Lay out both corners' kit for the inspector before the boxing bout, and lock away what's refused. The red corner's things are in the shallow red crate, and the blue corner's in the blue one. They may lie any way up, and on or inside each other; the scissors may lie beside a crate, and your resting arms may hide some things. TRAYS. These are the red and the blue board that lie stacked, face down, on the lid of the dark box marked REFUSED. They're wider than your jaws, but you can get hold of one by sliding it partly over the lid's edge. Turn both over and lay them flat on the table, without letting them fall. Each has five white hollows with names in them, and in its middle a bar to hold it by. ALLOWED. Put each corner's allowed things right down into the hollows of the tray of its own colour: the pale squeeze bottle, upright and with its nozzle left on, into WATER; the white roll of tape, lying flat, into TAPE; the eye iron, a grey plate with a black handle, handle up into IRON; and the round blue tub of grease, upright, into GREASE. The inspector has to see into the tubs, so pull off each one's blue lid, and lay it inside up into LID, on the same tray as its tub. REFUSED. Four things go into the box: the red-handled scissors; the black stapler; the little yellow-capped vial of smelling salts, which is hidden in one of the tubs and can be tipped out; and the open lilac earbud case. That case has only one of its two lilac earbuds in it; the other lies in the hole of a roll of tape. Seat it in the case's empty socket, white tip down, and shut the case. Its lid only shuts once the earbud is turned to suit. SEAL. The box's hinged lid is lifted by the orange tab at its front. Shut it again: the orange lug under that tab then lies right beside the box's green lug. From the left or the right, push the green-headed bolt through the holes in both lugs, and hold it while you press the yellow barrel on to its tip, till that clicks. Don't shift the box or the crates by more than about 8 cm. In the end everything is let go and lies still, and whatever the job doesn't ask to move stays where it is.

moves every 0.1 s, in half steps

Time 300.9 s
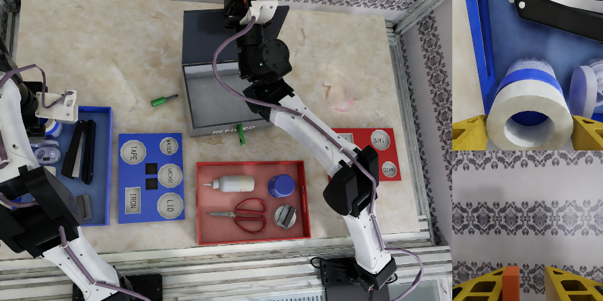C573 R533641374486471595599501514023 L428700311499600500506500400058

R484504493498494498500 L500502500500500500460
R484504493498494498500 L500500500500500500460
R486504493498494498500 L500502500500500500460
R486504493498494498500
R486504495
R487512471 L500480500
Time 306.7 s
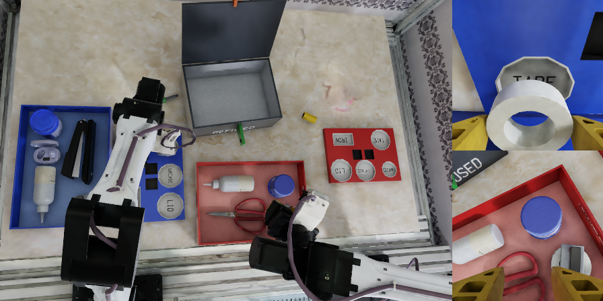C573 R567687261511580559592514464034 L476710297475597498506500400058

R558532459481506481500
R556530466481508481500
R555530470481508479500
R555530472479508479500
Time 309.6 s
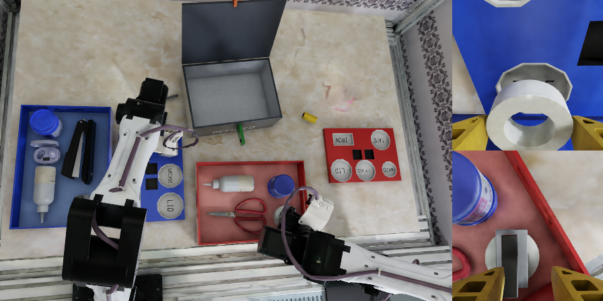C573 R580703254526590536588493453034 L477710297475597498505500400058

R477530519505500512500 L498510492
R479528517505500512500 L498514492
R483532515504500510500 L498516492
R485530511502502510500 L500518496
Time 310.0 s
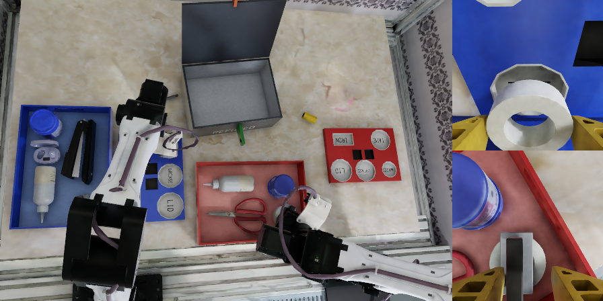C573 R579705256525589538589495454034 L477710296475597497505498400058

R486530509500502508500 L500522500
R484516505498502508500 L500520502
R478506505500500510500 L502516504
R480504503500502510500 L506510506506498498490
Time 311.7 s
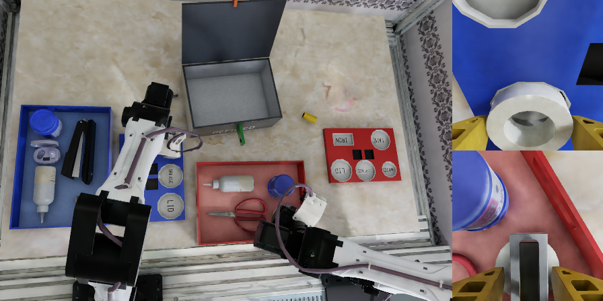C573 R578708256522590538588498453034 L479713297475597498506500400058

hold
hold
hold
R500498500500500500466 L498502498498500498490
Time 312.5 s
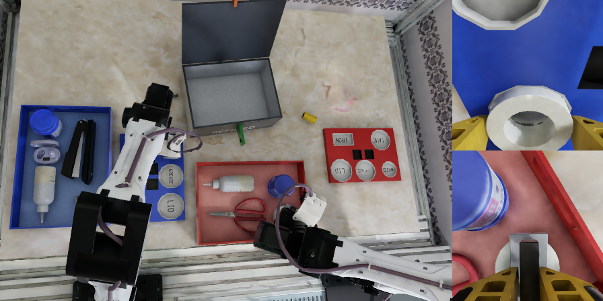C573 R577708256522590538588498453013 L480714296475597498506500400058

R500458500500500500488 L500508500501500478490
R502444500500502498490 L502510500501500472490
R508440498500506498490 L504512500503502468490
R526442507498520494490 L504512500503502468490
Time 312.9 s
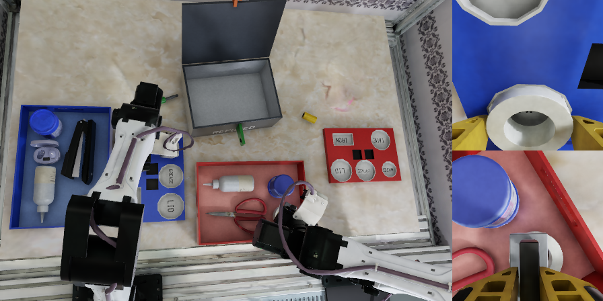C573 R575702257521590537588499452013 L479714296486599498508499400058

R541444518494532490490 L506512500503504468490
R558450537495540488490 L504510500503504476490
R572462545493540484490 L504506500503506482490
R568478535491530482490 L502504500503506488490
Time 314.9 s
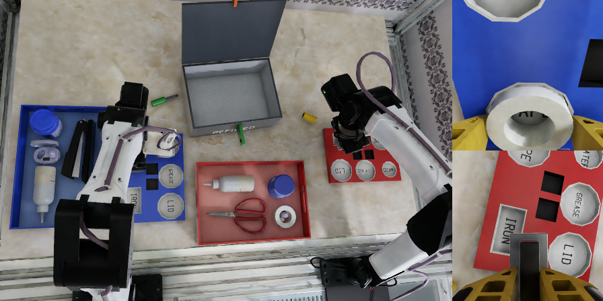C573 R618698306549587498525484405013 L479715296496600499507499400058

R549520524489524483490 L504502500502502494490
R541520516489524483490 L502502500502502494490
R532514505491518486490 L502502500502502494490
R526514495489516485490 L502502500502502494490
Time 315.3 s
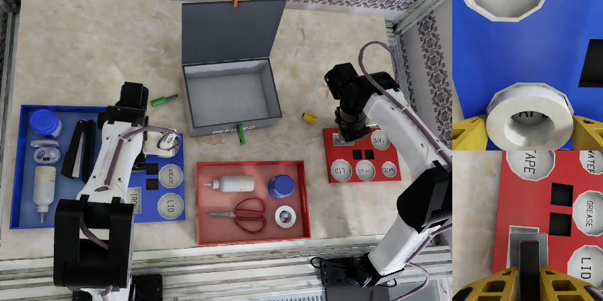C573 R624702312550586490513481403013 L479715296496600499507499400058

R521514489489516485490 L504502500502502494490
R518514491491514486490 L504502500502502494490
R517518487491510488490 L504502500502502494490
R515516485491506488490 L502502500502502494490
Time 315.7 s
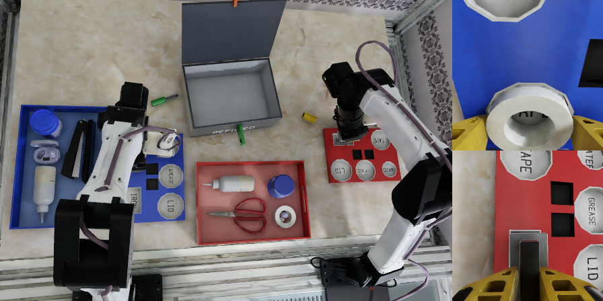C573 R625705313551585485505480402013 L479715296496600499507499400058

R513516485490502490490 L502502500500502494490
R513518487490500490490 L502502500500502494490
R513518487492500490490 L504502500502502494490
R513516487492500490490 L504502500502502494490
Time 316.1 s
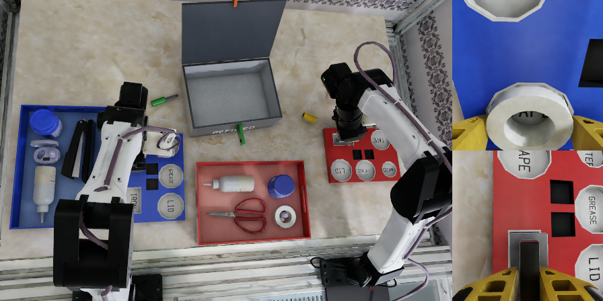C573 R625706313551584484504479402013 L479715296497600499507499400058

R513516487492500490490
R513516487492500490490
R513514487492498490490
R513514487492498490490
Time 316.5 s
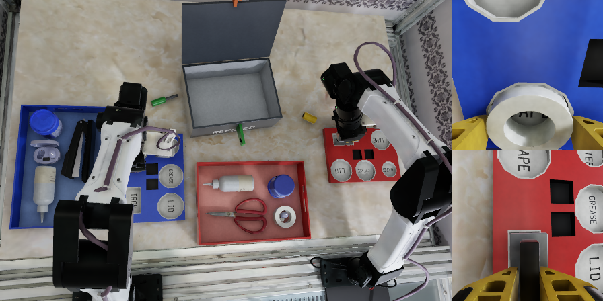C573 R625706313551584484503479402013 L479715296498600499507499400058

R513514487492498490490
R511514488492498492490 L504502498
R506508492494498494490 L504502498
R504502496 L504502498
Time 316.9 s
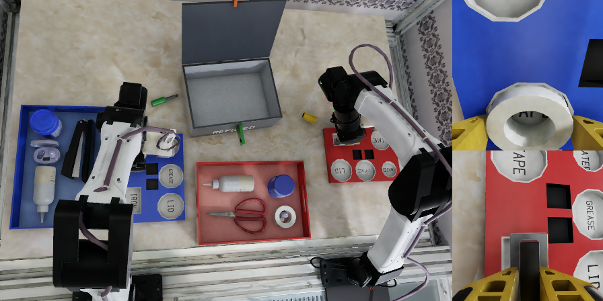C573 R626708311554582481503476403013 L479715296498600499507499400058

L504502498
hold
L502502498
L502502498
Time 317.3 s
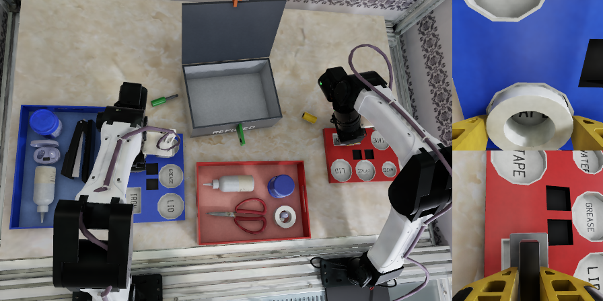C573 R627708311555581482503476403013 L479715296498600499507499400058

R498506498 L504502498500502496514
R498512500500502502490 L504502498500502498514
R498520500 L504484498500502498513
R498524504 L502470490
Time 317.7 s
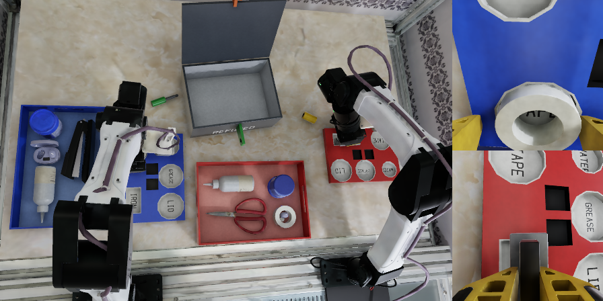C573 R627709311555581481503475403013 L479715298498600502507502400070

R496522504 L501468488
R496516506 L501456488
R496510506 L500448490
R496508506 L498440496
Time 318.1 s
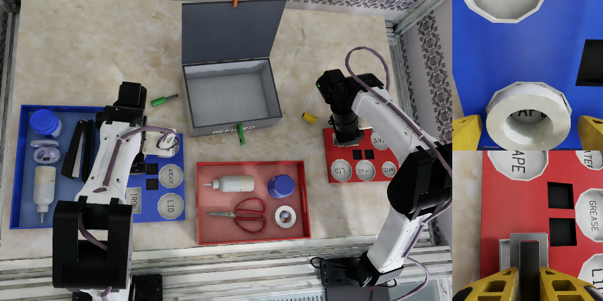C573 R627710311555581481503475403013 L479714296499600499507499400070

R496506504 L498444500
R496506504 L498450500
R492506506 L500454498
R488504509500500504490 L500454500
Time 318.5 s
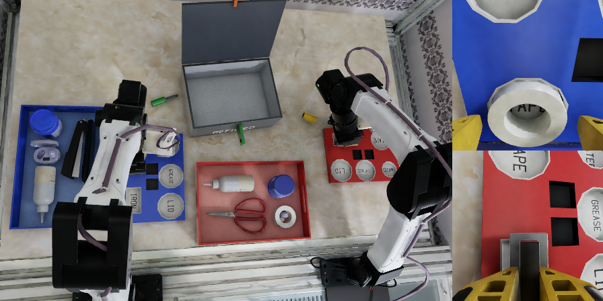C573 R627711311555581481503475403013 L479713296499600498507498400070

R483502511 L498456502
R481498515 L498456504
R479496515 L498462504
R479496511 L500476498
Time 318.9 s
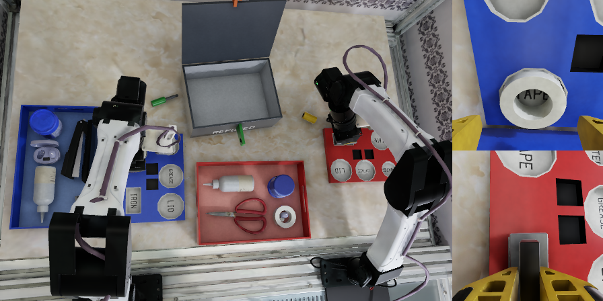C573 R626712313555581481502476403013 L479708297499600501506501400070

R482494507 L498494494
R484494503 L498502494
R486494503
R486494501
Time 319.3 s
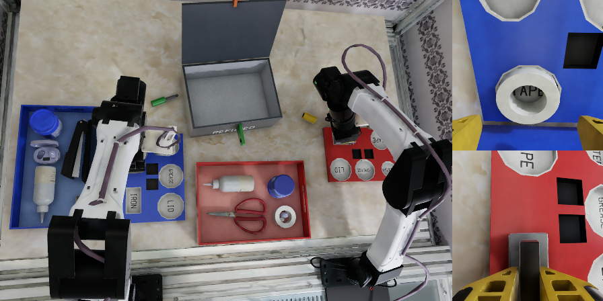C573 R626712313555581481502476403013 L479707296499600500506500400070

R486494501
R488494501
R492494500
R496496498
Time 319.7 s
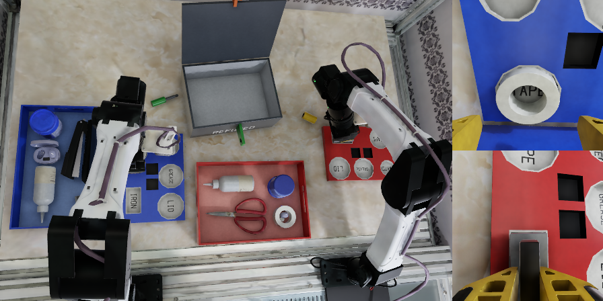C573 R624711314554582482503476403013 L479707296499600500506500400070

R500498496
R500498496
hold
hold
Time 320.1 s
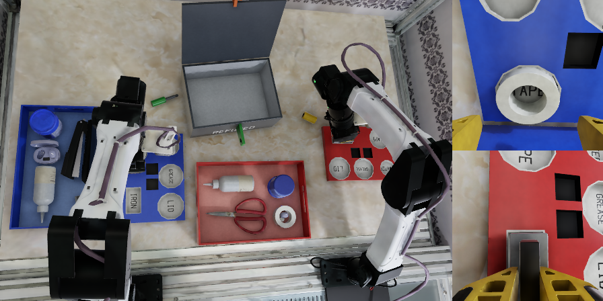C573 R624711314554582481503475403013 L479707296499600500506500400070

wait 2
R500502500502500500490
R500506502504500502490
R498508502
R498510502506500502490
R500514502514500507490
R502516502522500511490
R500512504527500515490
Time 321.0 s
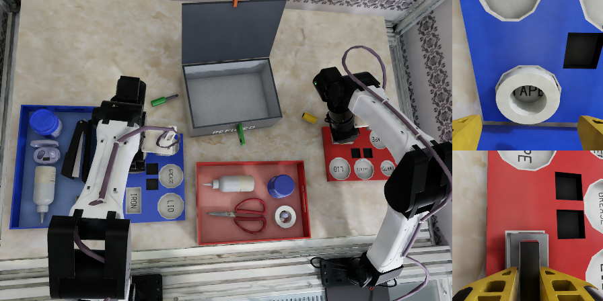C573 R624712313553583483503478402013 L479707296499600500506500400070

R500516506529500519490
R496518510531500521490
R493520512531500523490
R496520510525500521490
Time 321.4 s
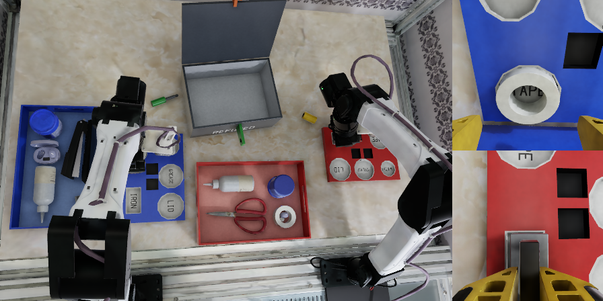C573 R624711312549587495504492400013 L479707296499600500506500400070

R500518508517500519490
R498518508513498515490
R498518508509498512490
R498516508508500510490
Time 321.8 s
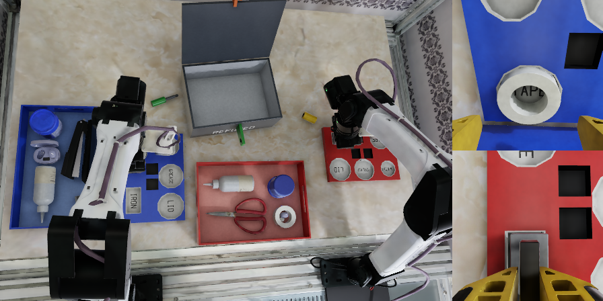C573 R624711312547588498504495400013 L479707296499600500506500400070

R498516508508500510490
R498516508508500510490
R498516508508500510490
R498516508506500510490
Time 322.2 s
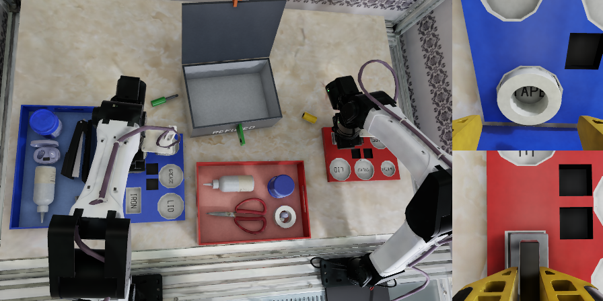C573 R625711312545589499504497400013 L479707296499600500506500400070

R498516510504500506490
R498516510504500506490
R498514510504500506490
R498516510504500506490
R498514510504500504490
R500514510504500504490
R498500510504500504490
R498484508504500506490
R498476506494500500490
R496466506484498493490
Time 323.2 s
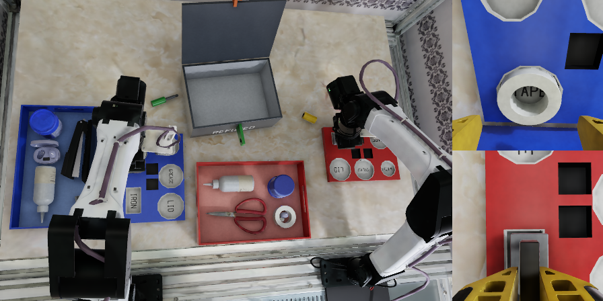C573 R624711312544590498504495400013 L479707296499600500506500400070

R500458504473498485490
R506456498465498476490
R515468485465498476490
R517476479471498477490
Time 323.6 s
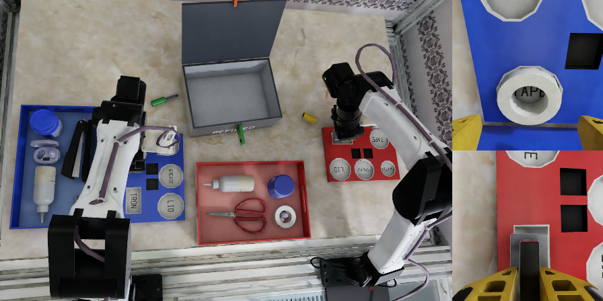C573 R623708314546587486504482402013 L479707296499600500506500400070

R517484479481498479490
R515488489491498482490
R512494499497496484490
R510492502499496486490
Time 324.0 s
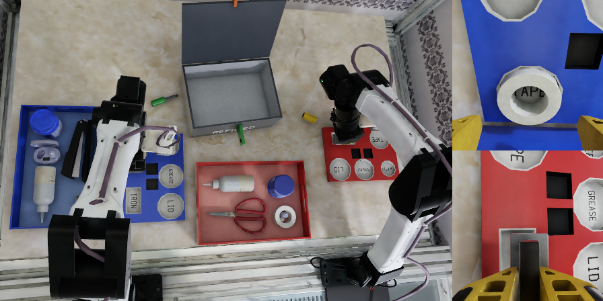C573 R624709312548585480503476403013 L479707296499600500506500400070

R512492503499496486490
R510490502501496486490
R510490502501496486490
R510490502501496486490
R512490503501496486490
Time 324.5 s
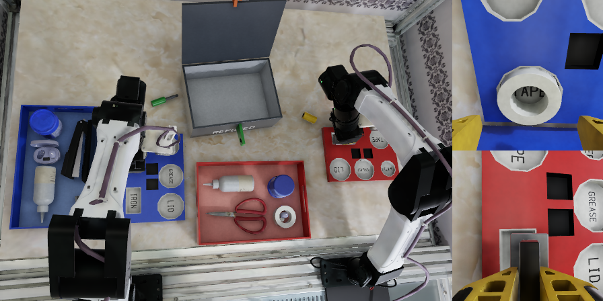C573 R624709312550584481503476403013 L479707296499600500506500400070

R510490500501498488490
R508492500498498492490
R506494498
R502496500
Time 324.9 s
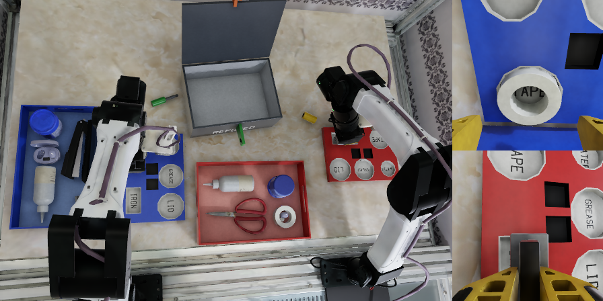C573 R625708311554582481503475403013 L479707296499600500506500400070

R500496502
R498496504
R498498504
hold
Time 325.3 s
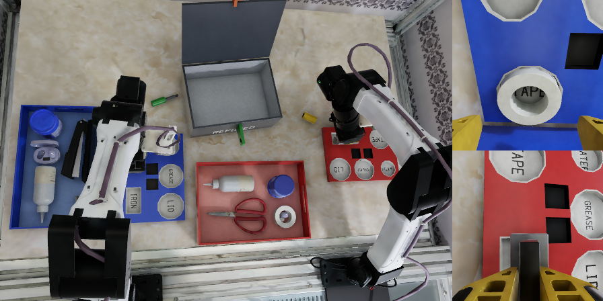C573 R625708312554582481503476403013 L479707296499600500506500400070

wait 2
R500508500
R500516502
R500522502500500498490
R502526504
R502522504
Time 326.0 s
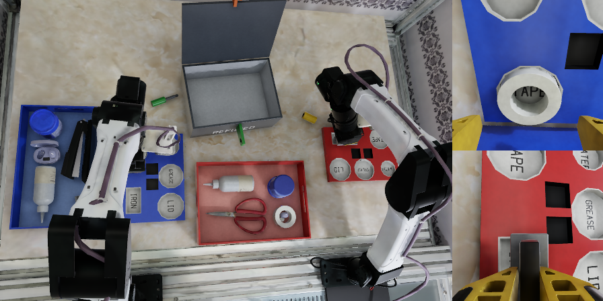C573 R625709311555581480503474404013 L479707296499600500506500400070

R502516506
R500512506
R500512504
R496510508
R491510512
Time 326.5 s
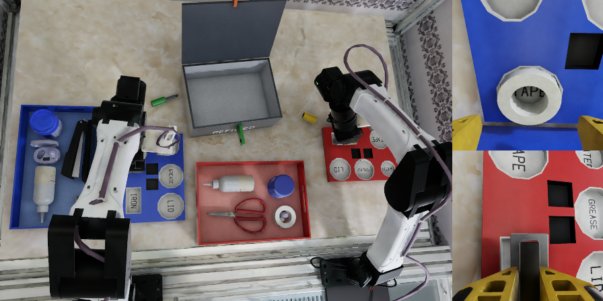C573 R625710312555581480503474403013 L479707296499600500506500400070

R489508514
R487504517
R487498519
R487496515
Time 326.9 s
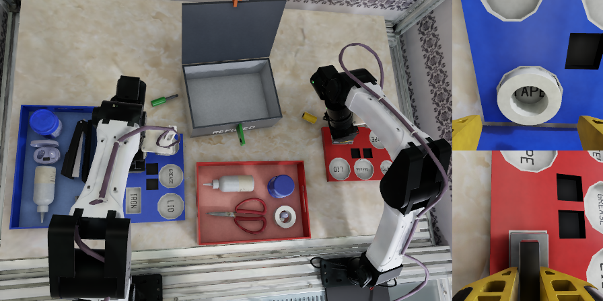C573 R623711314555581481503476403013 L479707296499600500506500400070

R492496508
R496496500
R498496498
R500496498
R500496498
R500496498
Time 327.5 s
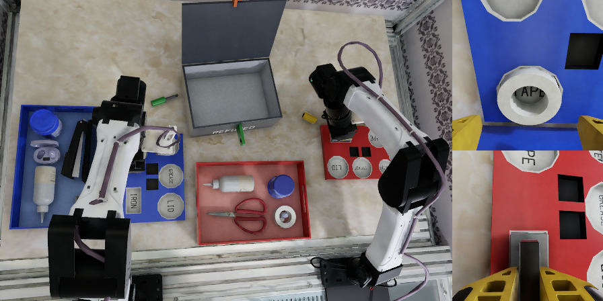C573 R623711315555582482503476403013 L479707296499600500506500400070

R500496498
hold
hold
hold
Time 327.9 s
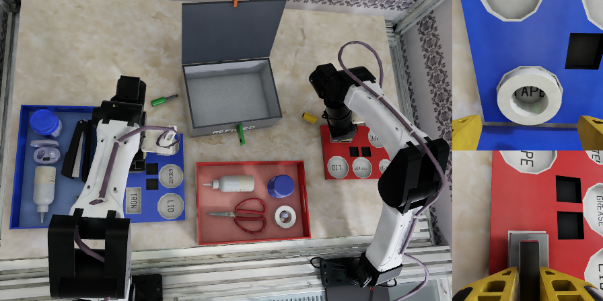C573 R623711315555581481503476403013 L479707296499600500506500400070

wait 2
R498504500502500502490
R498506500
R498510502504500502490
R496512502506500504490
R498514502514500509490
R500516502519502513490
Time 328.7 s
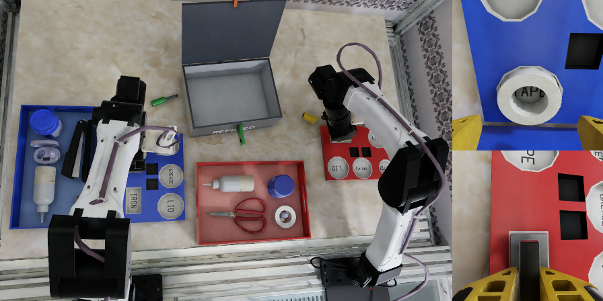C573 R623712314555582482503477403013 L479707296499600500506500400070

R500510504527502517490
R496510506531502521490
R494510508533500524490
R492512510533500526490
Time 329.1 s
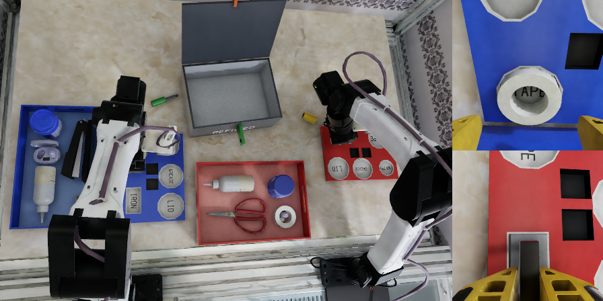C573 R623713313552585492504489401013 L479707296499600500506500400070

R496508508525500523490
R498504506519500521490
R498502506513498517490
R498502506511498515490
